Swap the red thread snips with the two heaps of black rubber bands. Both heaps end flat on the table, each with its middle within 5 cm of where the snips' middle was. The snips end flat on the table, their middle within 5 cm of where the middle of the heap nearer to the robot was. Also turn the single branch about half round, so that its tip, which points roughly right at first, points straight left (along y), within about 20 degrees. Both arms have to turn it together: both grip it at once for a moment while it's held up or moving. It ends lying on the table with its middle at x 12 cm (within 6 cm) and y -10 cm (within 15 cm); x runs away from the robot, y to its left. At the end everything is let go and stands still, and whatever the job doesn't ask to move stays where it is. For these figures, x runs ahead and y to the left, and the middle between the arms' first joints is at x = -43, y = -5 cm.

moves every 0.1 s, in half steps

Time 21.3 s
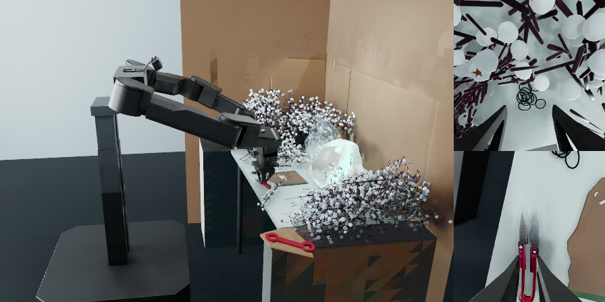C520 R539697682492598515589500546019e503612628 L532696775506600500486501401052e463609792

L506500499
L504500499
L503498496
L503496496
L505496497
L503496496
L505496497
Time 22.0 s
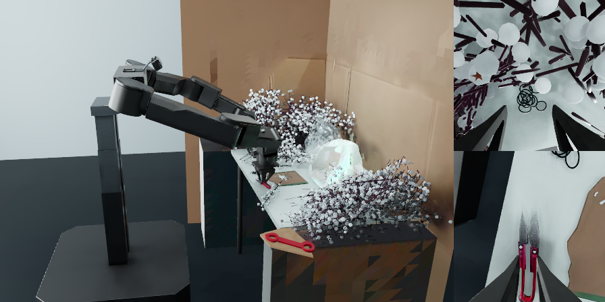C520 R539697682492598515589500546019e503612628 L532696775506600500486501401052e464609792

L503496496
L502496498
hold
hold
R500500500500500498514
R500500500500500500514
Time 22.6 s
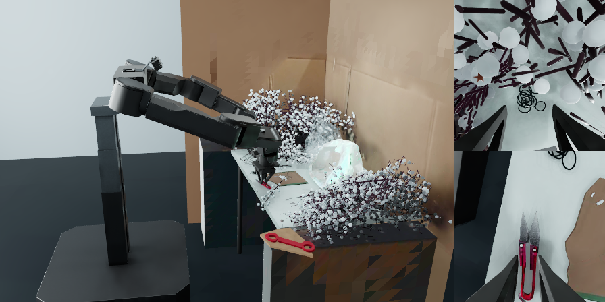C520 R539697682492598516589500546027e503612628 L533696774507600499486500401052e464609792

R496500497500498500509
hold
hold
hold
R498476500
R498452502
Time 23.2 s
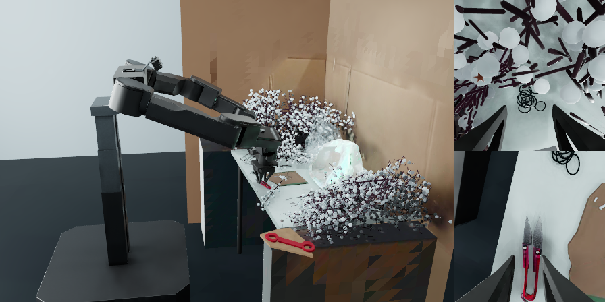C520 R537696683491599515589501546031e503611627 L533696774507600499486500401052e464609792

R503432506500508498500
R513422506501520496500
R516434516501528494500
R511452524499534494500
R500474526499534496500
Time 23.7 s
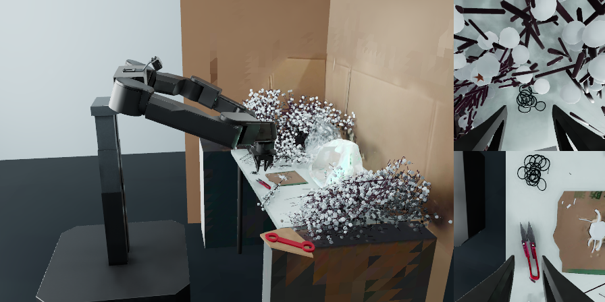C520 R537685687495599514597501526031e503610622 L533696774507600499486500401052e464609792

R494482527500534498500
R493490525498534500500
R487500524498534502500
R486502530500536502500
R485498536500534500500
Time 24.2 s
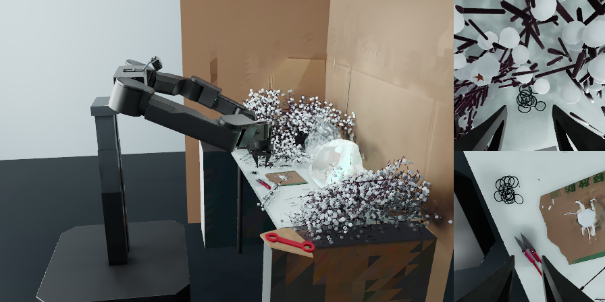C520 R538683693503599511599499486031e502613622 L533696774507600499486500401052e464609792

R484496540500532502500
R479494550502530502500
R481496550502532502540
R482498544502532502540e502500533
R484500542500534502525e503496537
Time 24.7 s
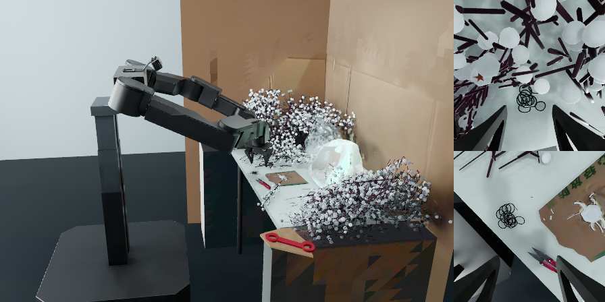C520 R536684701504600509588501452067e501617627 L533696774507600499486500401052e464609792

R489498539496532499506
R490500545498532500500
R488508543498532500500
R489528533500526502500
R496540518499518504500e495506536
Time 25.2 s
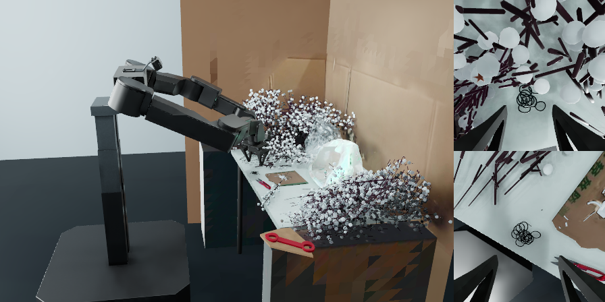C520 R533685709506600506573500432070e500620637 L533696774507600499486500401052e464609792

R505538505498516502500e498498528
R511518495494508497500
R510510501
R510512501
R508516499
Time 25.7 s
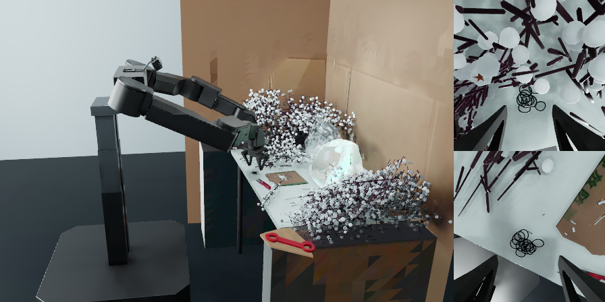C520 R533691710505600506568501427070e499620640 L533696774507600499486500401052e464609792

R504514499
R502516498e500492512
R504516501e502490514
R508510497
R514504500
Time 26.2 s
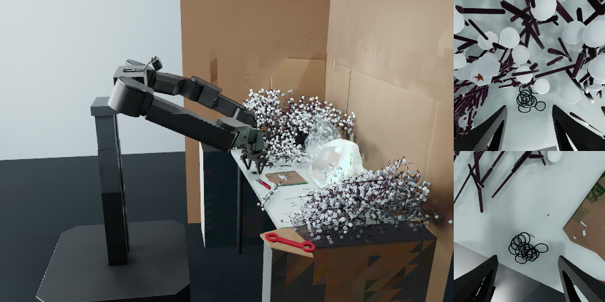C520 R532696710504600505568501427070e499621641 L533696774507600499486500401052e464609792

R510502499
R510498501
R510496501
R510496501
R508496501
R510496501
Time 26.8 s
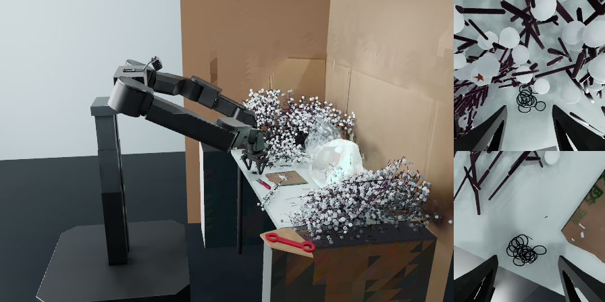C520 R532696710504600505568501427070e499621642 L533696774507600499486500401052e464609792

R506498501
R504498501
hold
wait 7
R500498502500490500500 L498502500500508500500
R497500506500480500500 L498502502500518500500
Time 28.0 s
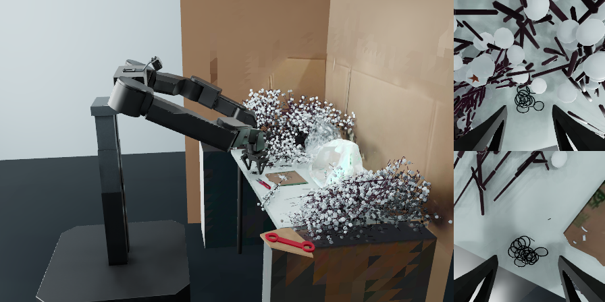C520 R532696711504600505572501430070e499620642 L533696774507600498482499402052e464609792

R502506502500488500500 L497508504502514500500
R502510498 L497514506
R500512498 L497516504
R498514498 L499516504
R494516497 L498518502
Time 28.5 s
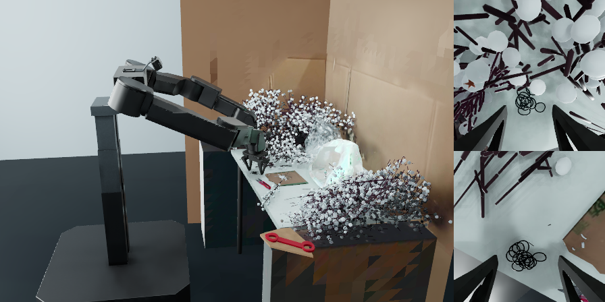C520 R533697711505600506574500433070e499620643 L533696774508600498478499402052e464609792

R492516499 L496518501
R494516499 L494520501
R492518499 L494522501
R490518497 L494520501
R488516496 L494516499
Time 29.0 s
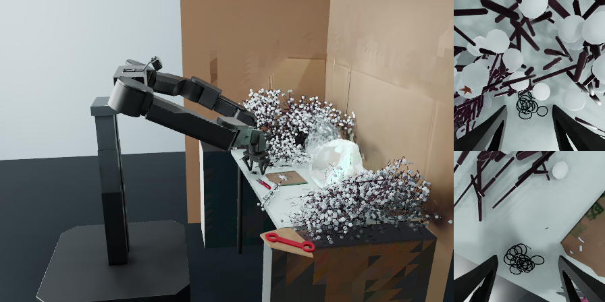C520 R534697711506600506574499433070e499620644 L533698775508600498479500402052e464610791

R488516496 L494514497
R488516496 L494514497
R488516496 L494514497
R488516498 L494512497
R490514497 L494512497
R494508499 L494512497
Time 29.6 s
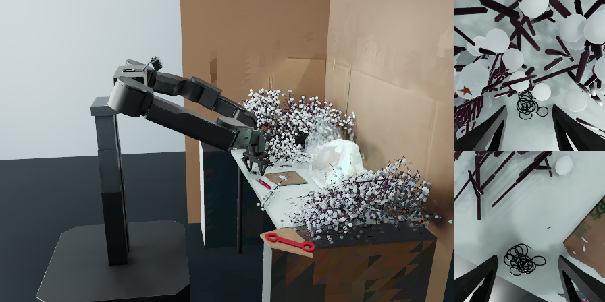C520 R534698711505600506574500433070e499620644 L533698775508600498479500402052e464610791

R494508499 L496512497
R494510499 L494512497500500502500
R494512499501500504500 L494512497497500504500
R494512499501500504495 L495514495497500504495
R494512497502502502495 L496514499500500502495
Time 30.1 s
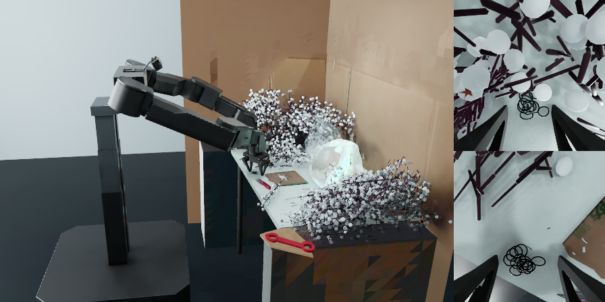C520 R534698711505600506574500433069e499620644 L533698775507600498478500402050e464610791

R492512499502502502492 L494514497500500502492
R490512501502500502492 L493512493498500502492
R488512498499500504492 L493514493498500502492
R488512498499500504492 L491512491498500502492
R490512499499500504492 L491512493500500502492
